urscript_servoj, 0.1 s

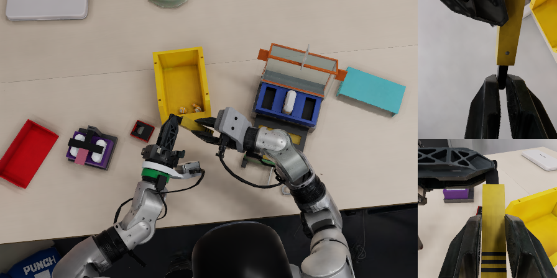R joints -41 -22 10 -15 20 44 39, 333 14 147, 46 86 -24, 88 -47 0, 20. L joints -41 57 -58 -27 75 38 -15, 348 61 169, 90 -43 0, 24 50 -83, 7. Camera 92 33 930, 26 -5 -96, -18 -98 0
servoj([-0.7157, -0.3900, 0.1738, -0.2600, 0.3559, 0.7748, 0.6865]) # right
rq_move(193) # right
servoj([-0.7211, 0.9968, -1.0163, -0.4678, 1.3074, 0.6613, -0.2535]) # left
rq_move(233) # left

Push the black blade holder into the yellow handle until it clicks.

servoj([-0.7166, -0.3862, 0.1754, -0.2595, 0.3555, 0.7675, 0.6884]) # right
rq_move(255) # right
servoj([-0.7242, 1.0118, -1.0187, -0.4758, 1.2891, 0.6341, -0.2398]) # left
rq_move(255) # left
